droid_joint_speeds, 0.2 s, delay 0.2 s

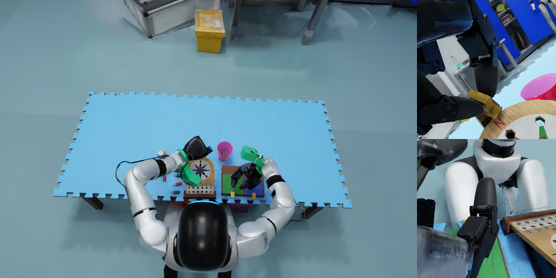R joints -47 -51 60 34 34 22 66, 238 -131 151, -85 53 -2, 41 64 -65, 33, tips 5 66 126, 2 107 120, -42 46 51. L joints -87 40 -115 12 5 10 36, 380 19 156, 44 -7 -90, -26 94 -20, 9, tips -3 -82 125, -4 -97 121, -46 -48 60. Camera -132 -2 1105, 52 -1 -85, 1 -100 2

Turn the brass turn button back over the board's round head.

[0.00, 0.00, 0.00, 0.00, 0.00, 0.00, 0.00, 0.59, 0.000, 0.000, 0.000, 0.000, 0.000, 0.000, 0.000, 0.000, 0.000, -0.15, -0.16, -0.12, 0.47, 0.20, -0.66, 0.01, 1.00, 0.000, 0.000, 0.000, 0.000, 0.000, 0.000, 0.000, 0.000, 0.000]
